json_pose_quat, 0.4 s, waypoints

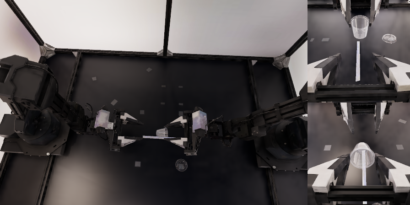R 0 -22 95, 0 94 -35, 100 0 -1, 40. L 6 80 76, 2 -98 -20, -100 -1 -1, 50. Camera -202 17 782, 42 2 -91, 6 -100 0
{"right": {"position": [0.000, -0.022, 0.095], "rotation": [0.405, -0.583, -0.580, -0.400], "gripper": 0.040}, "left": {"position": [0.006, 0.080, 0.076], "rotation": [0.443, 0.550, -0.545, 0.452], "gripper": 0.050}}

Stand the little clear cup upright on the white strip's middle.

{"right": {"position": [0.004, -0.014, 0.082], "rotation": [0.298, -0.644, -0.636, -0.304], "gripper": 0.032}, "left": {"position": [0.009, 0.117, 0.043], "rotation": [0.385, 0.593, -0.586, 0.397], "gripper": 0.054}}
